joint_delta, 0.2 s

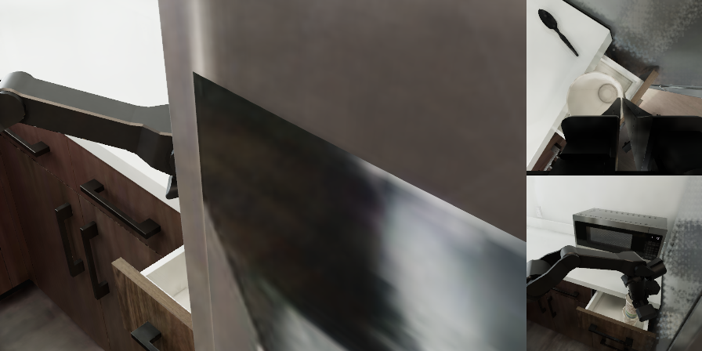R joints -38 136 119 -55 -4 10, 429 -318 66, 29 -13 -95, -71 -69 -12, 2. Camera 80 -799 673, 48 65 -58, 81 -59 0

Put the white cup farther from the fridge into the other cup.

R501515446569501500499
